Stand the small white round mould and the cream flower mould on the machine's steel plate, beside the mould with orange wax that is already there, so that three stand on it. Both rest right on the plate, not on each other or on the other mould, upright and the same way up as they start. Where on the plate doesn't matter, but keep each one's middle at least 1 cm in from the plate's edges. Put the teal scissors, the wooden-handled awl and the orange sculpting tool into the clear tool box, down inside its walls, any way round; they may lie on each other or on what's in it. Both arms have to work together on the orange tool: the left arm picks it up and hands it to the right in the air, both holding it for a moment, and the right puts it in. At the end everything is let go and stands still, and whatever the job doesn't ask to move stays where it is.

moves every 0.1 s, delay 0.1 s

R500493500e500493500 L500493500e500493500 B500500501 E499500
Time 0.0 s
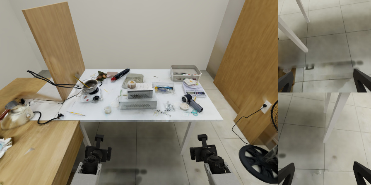C538 R590690361508563577599484502089e582655210 L445690360494564577599513497089e452655209 E500538

R499486500e501486500 L499485501e500486500
R499480500e501480499 L500479501e500480500
R499477500e501478499 L500477500e500478500
R499477500e500477499 L499477500e500477500
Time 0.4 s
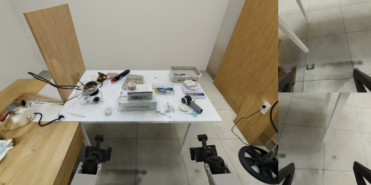C537 R588683364508563577599484503089e581649214 L443683362493564576599513498089e451649212 E500538

R499477500e501477500 L499477500e500477500
R499476500e501477499 L499477500e500477500
R499476500e500478499 L500477500e500478500
R499477500e501478500 L500477500e501478500
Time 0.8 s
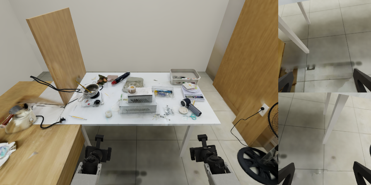C538 R589689365509564577599484502089e580655215 L444690365494564577599513497089e451655214 E500538

R499477500e501477499 L500477501e500478501
R499476500e500477500 L500477501e500477500
R499476500e500477499 L499477500e500477500
R499476500e501477500 L499477500e500477500
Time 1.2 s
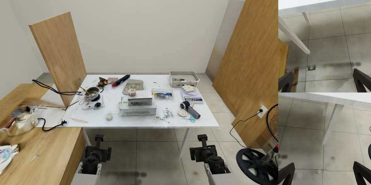C537 R584688362509564577599484502089e575654212 L439688362494564577599513496089e445654212 E500538

R500477500e501477500 L500477500e500477500
R499477500e501477500 L500477500e500477500
R499476500e500477500 L500477500e500477500
R499476500e501477500 L500477500e500478500
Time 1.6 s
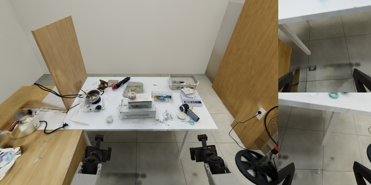C537 R587688363509564577599484502089e578654213 L442689363494564577599513496089e448654213 E500538

R499476500e501478500 L499477501e500478500
R499477500e501478500 L500477500e500478500
R499476500e501477500 L500477500e500477500
R499476500e501477500 L500477500e500477500
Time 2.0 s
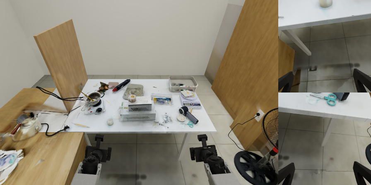C538 R589688362509564577599484501089e579654211 L444688362494564577599513496089e450654212 E500538

R499476500e501477500 L500477500e501477500
R499477500e501477500 L499477500e500477500
R499477500e500477500 L500477500e500477500
R500477500e500477500 L500477501e500477501
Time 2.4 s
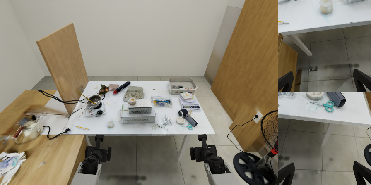C538 R589688362509563577599484501089e579654212 L444688363494564577599513496089e449654212 E500538

R500477500e500478500 L500477500e500478500
R500476501e501478500 L500477500e500478500
R500483501e501483500 L500484500e500483500
R500490500e500490500 L500490500e500490500
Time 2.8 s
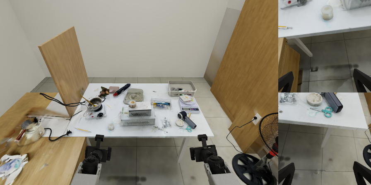C538 R586689362508563577599484502089e578656211 L441689361494564577599513497089e448656211 E500538

R500496500e500495500 L500496500e500495500
Re500497500 L499498500e500497500
Re500497500 Le500497500
Re500497500 Le500497500
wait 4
R502498499499496498500 L501498495499503501500
R504498497498491496500 L501497489498506501500
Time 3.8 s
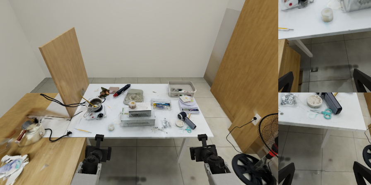C537 R587691362508564577599484503089e582657212 L443691362495564577599513495089e446657211 E500538

R510497496498486493500 L499497481497509502500
R514496496498483491500 L498498476496511504500
R516496495497482490493 L498499474496513504500
R515497494497481490493 L498498474496513504500
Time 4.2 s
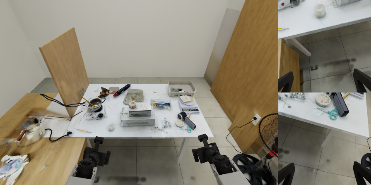C537 R590690361497566575594476525086e597653211 L444690355505567574597515480089e436655206 E500538

R514496495497481490492 L497497475496512504500
R514495496497481490500 L498497474496512504500
R515495496497481490495 L500497474497512504500
R515494497497481491500 L499497474496512504500
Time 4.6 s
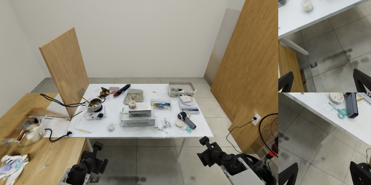C537 R592690357485571569581469550078e616646213 L444688345514571569591518463089e422650200 E500538

R516494498497481491495 L500497474496513503495
R515494498498482491500 L499496476497513503495
R514495497498482491495 L498496476497513504500
R513496497497482491500 L499498474496512504500
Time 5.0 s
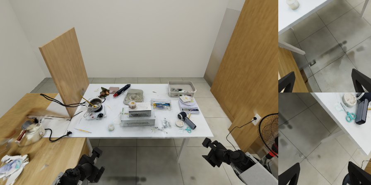C537 R596689356476576561561463570072e632636217 L444687336522575562583519447084e409643196 E500538

R514496497497482491494 L500497475496512504500
R515494499498482491500 L500497475496513503500
R515493499498482491495 L500497475496513503500
R514494498497482491500 L499497475497513504500
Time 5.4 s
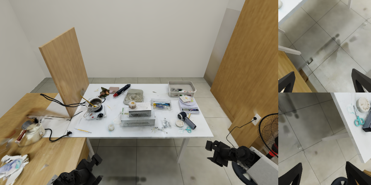C537 R600689353470581550536461585065e641627222 L445686327530579553571519433084e397635194 E500538

R513494498497482491495 L500497475497513504495
R513494498498482492500 L501497474496513503495
R513494498498483492494 L500497475496512503500
R514495497497483491500 L500497475496512504500
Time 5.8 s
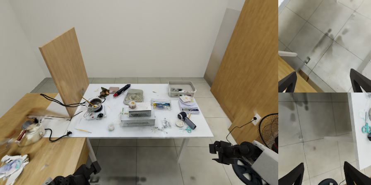C537 R604688351468587538509462592059e647620227 L445685317535583544558518421079e386626193 E500538

R512495497497482492495 L501497474496513504500
R512494499498482492500 L500497474496513503500
R513494499498482492495 L499496475497513503500
R512494498497482492500 L499497475496513504500
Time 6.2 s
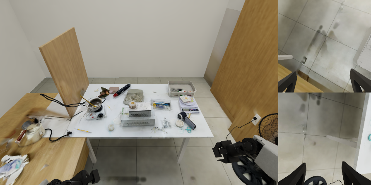C537 R607688349470592526481467593053e650615232 L446684308538586533543516411079e378617194 E500538

R512494498497482492495 L501497474496513504500
R512494498497482492500 L501496475496513503500
R512495498497482492494 L500496475496513503495
R512495498497483492500 L500497474496513503495
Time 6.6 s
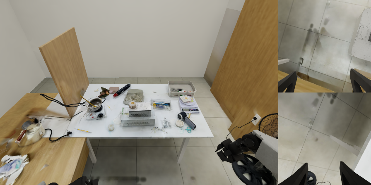C537 R611687347475596514454475585046e652612236 L447683298539589521526512404077e371608196 E500538

R511495497498483492495 L500497475497513503500
R511495497498482492500 L500497474496513503500
R512497496497482492495 L500497474496513503500
R511498497496482492500 L500496475496513503500
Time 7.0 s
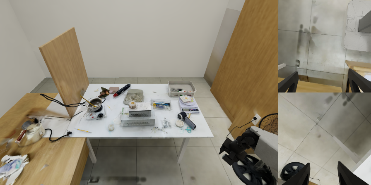C537 R615687345483598505432485571040e652610240 L447682289539592510508507401074e366600199 E500538

R511498498497483493494 L500496476497512503500
R509499499498485494500 L500496479497511503500
R506500498498489495500 L500497483497508502500
R504505498498492497500 L500498488498506501500
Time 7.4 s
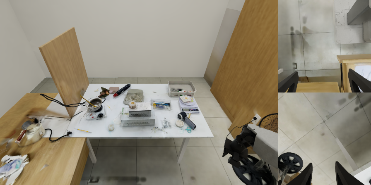C537 R619687344492600499417494556035e652609242 L447681280536593500493502400074e363594201 E500538

R503507499499494498500 L501497492499505501500
R502508499499495498500 L501497492499504501500
R500508498499496499500e501494506 L501498492499504501500
R499507499499496499500e502493506 L500498494499504501500
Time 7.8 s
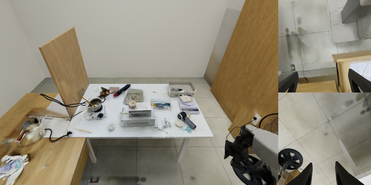C537 R620691343495600496413498550035e651609244 L447680277535594497488501401074e362592202 E500538

R502503501500496498500 L500498494499504501500
R507501504500496498500 L501497494499503500500
R504501501 L501497497
L500498499
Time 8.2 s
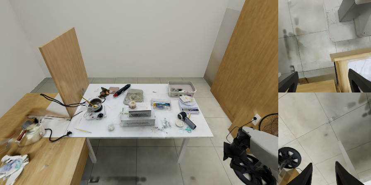C537 R622692343498600495411500546035e651608245 L447680275534594494485500401074e361591202 E500538

R498500499
R498500499
R498500500
R498499500
R498499500
hold
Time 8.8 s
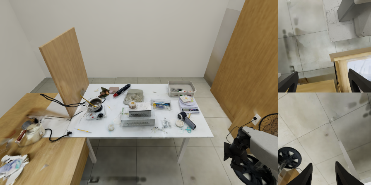C537 R621693343498600495411500546035e651609245 L447680275534594494484500401074e361591203 E500542

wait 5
E500601
E500601
E500559
E500511
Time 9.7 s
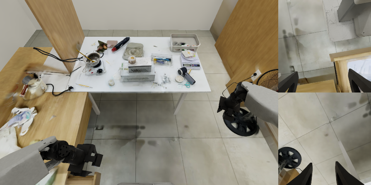C556 R624687342498600495411500545035e655602245 L451674273534594494485500401074e365584200 E500556

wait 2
B505500500
B510501500
B514502500
B517503500
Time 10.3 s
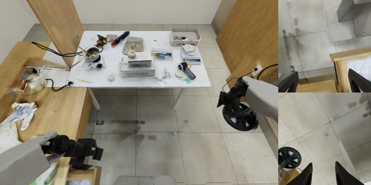C557 R621686337498600495411500546035e651602239 L447673269534594494484499401074e360584197 E500558

B518503500
B519504500
B519504500
B519504500
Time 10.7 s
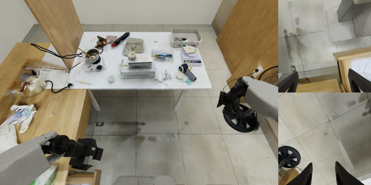C558 R625685341498600495411500545035e655600243 L451672272534594494485499401074e365582200 E500558

B519504500
B519504500
B519504500
B519504501
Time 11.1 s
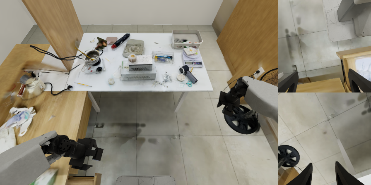C557 R622685345498600495411500545035e653601248 L449672275534594494485499401074e363583202 E500558

B519504500
B519504500
B519504500
B519504500
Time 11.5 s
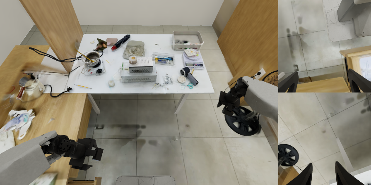C558 R620688342498600495411500545035e651604245 L447675273534594494485499401074e361586201 E500558

B519504500
B519504500
B519504500
B519504500
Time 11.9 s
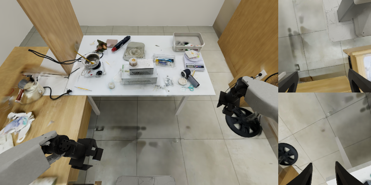C557 R626688349498600495411500545035e657603251 L453675279534594494485499401074e367585206 E500558

B519504500
B519504500
B519504500
B519504500
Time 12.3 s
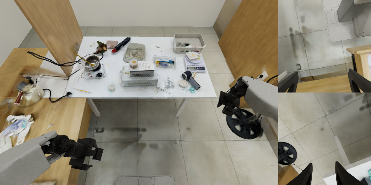C558 R621686340498600495411500546035e651601242 L447673272534594494484499401074e360583200 E500558

B519504500
B519504500
B519504500
B519504500
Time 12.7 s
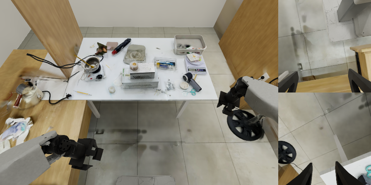C558 R624689342498600495411500545035e654605245 L450676272534594494485499401074e365587199 E500558

B519504500
B519504500
R501498501 B519504500
B519504500
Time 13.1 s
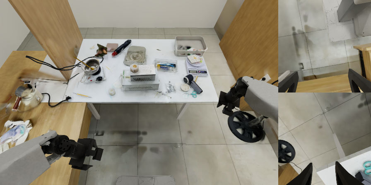C558 R619689345498600495411500545035e650604247 L446676275534594494485499401074e360586203 E500558

B519504500
B519504500
B519504500
B519504500
